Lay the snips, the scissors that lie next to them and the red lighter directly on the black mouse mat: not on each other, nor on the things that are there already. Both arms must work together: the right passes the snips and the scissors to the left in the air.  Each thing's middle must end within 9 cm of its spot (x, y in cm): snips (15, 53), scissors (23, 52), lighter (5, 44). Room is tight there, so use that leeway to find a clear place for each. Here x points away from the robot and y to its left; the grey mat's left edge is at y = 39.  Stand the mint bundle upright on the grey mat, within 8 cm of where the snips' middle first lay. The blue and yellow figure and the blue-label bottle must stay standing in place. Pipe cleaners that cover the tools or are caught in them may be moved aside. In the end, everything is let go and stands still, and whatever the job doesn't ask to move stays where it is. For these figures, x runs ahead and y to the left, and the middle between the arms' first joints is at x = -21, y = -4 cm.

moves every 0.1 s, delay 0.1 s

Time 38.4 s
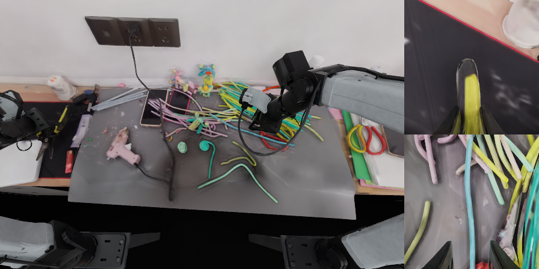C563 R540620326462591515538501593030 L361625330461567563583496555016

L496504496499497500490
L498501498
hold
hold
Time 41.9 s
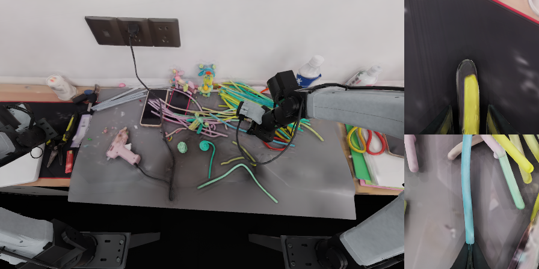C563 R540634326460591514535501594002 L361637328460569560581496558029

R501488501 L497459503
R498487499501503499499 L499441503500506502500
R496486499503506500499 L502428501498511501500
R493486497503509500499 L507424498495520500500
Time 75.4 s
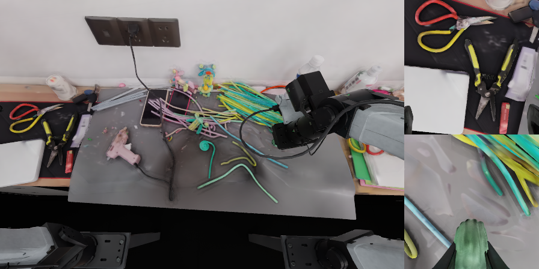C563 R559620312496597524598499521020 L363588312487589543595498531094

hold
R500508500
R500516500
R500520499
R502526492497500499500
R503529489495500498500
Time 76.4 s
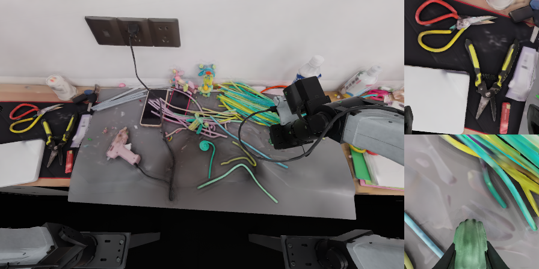C563 R558623314494596528598500521020 L363589312487589543595498531094

R502517489495500499500
R502517489495500499530
R503517489495500498530
R502513492496500499516
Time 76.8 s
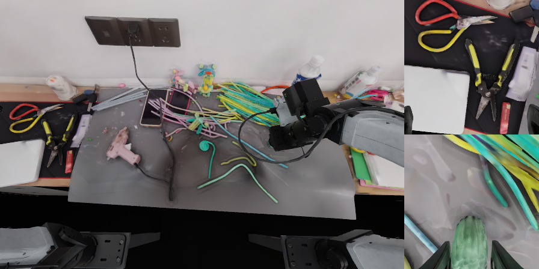C563 R559626313495596526598500521049 L363589312487589543595498532094

R501507496
R500503498
hold
R500494499
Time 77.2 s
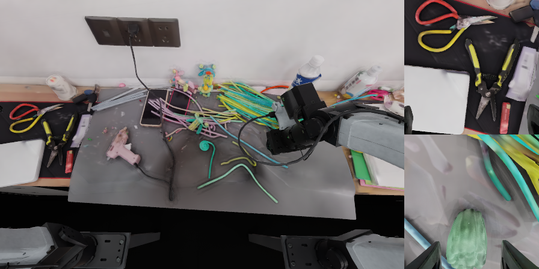C563 R559628312495597524598500521049 L363589312487589543595498532094

R500486500
R500478501
R498468507503500501500
R502455507508500502500
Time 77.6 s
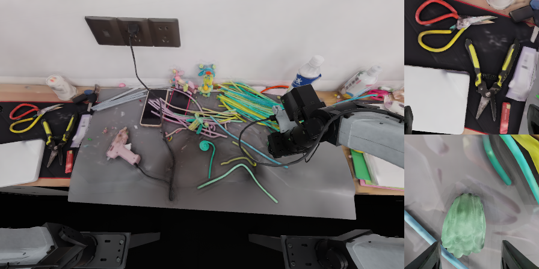C563 R560626309497598518598499521049 L363589312487589543595498532094

R508446503510500503500
R516436497512500503500
R520429495514499503500
R519432494514498503500
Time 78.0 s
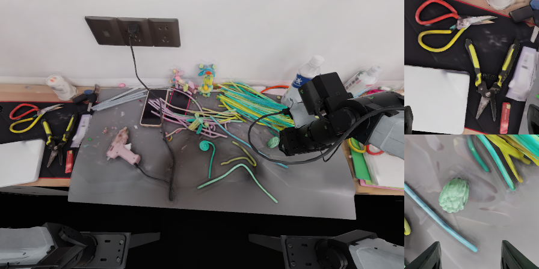C563 R566611305497597524598499518049 L363589312487589543595498532094

R517438495513497503500
R512452496510496502500
R508462498508496501500
R503473501507496501500
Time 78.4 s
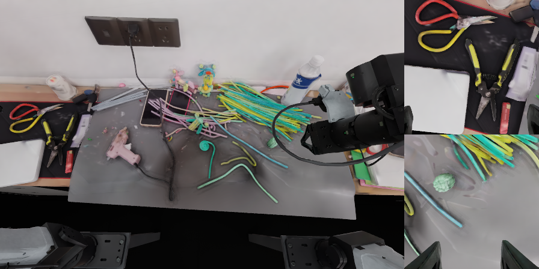C563 R571597302495595531598499518049 L363589312487589543595498532094

R500480503506497501500
R499484503505498501500
R499485503504498501500
R499485503504498501500
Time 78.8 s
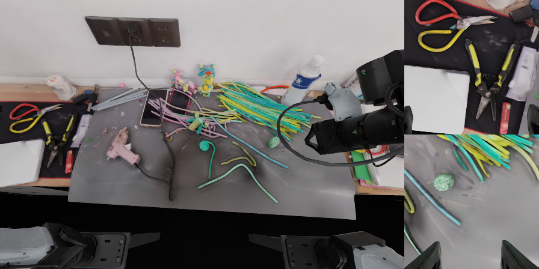C563 R572596302494595532598499519049 L363589312487589543595498532094

R499485503505498501500
R499488502504499501500
R499492501
R500496500
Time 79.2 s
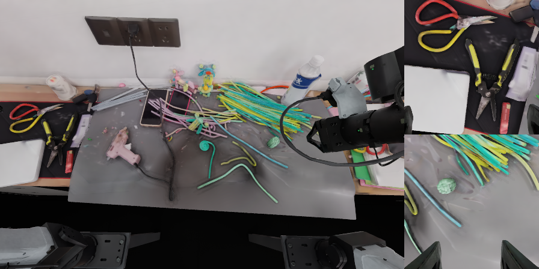C563 R571592303493593535598499521049 L363589312487589543595498532094

hold
hold
hold
hold
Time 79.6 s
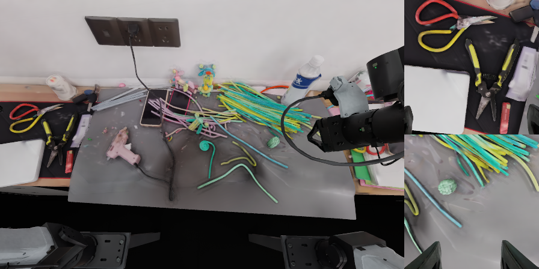C563 R571592303493593535598500521049 L363589312487589543595498532094

hold
hold
hold
hold
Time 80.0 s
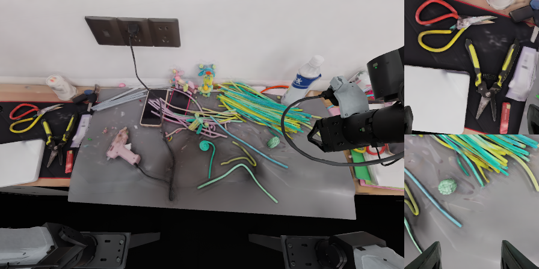C563 R571592303493593535598500521049 L363589312487589543595498532094

hold
hold
hold
hold
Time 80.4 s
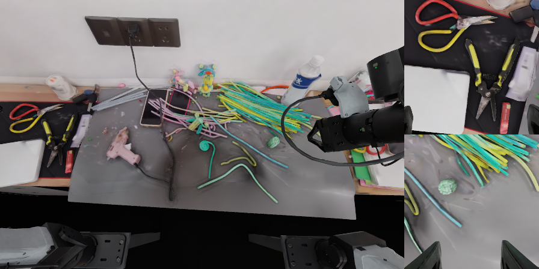C563 R571592303493593535598500521049 L363589312487589543595498532094

done
